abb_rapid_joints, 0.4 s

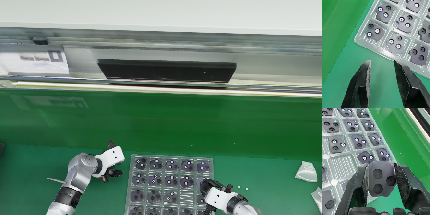R joints -6 -59 13 -39 21 27 23, 263 -90 103, 59 64 -49, 80 -43 42, 33. L joints -58 75 -50 11 -38 29 -61, 317 189 88, 23 -52 -82, -90 -43 2, 29. Camera 28 36 1013, 50 3 -87, 4 -100 -1
T_ROB_R: MoveAbsJ [-5.8,-59.3,12.6,-39.3,21.0,27.0,23.3], vmax, fine, tool0;
T_ROB_R: g_MoveTo 32.5;
T_ROB_L: MoveAbsJ [-58.2,75.2,-49.8,10.8,-38.1,28.8,-61.0], vmax, fine, tool0;
T_ROB_L: g_MoveTo 29.5;

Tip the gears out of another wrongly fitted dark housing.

T_ROB_R: MoveAbsJ [-37.7,-51.2,30.9,-27.4,32.3,52.9,40.5], vmax, fine, tool0;
T_ROB_R: g_MoveTo 26.2;
T_ROB_L: g_MoveTo 30.2;
